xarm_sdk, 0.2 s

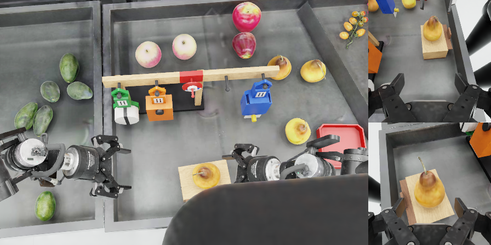R 271 -53 141, 12 64 -76, 98 -18 0, 87. L 279 182 184, 3 -67 -74, -100 -4 0, 87. Camera 101 48 1053, 33 0 -94, -1 -100 0
right.set_servo_cartesian([271.4, -52.9, 141.1, 179.9, -40.9, 79.9])
right.set_gripper_position(844)
left.set_servo_cartesian([279.0, 182.0, 184.3, -179.7, -42.0, -87.7])
left.set_gripper_position(842)

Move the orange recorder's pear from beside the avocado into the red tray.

right.set_servo_cartesian([270.1, -52.0, 140.2, 180.0, -40.9, 79.9])
right.set_gripper_position(850)
left.set_servo_cartesian([277.8, 182.6, 183.2, -179.8, -41.9, -87.7])
left.set_gripper_position(850)
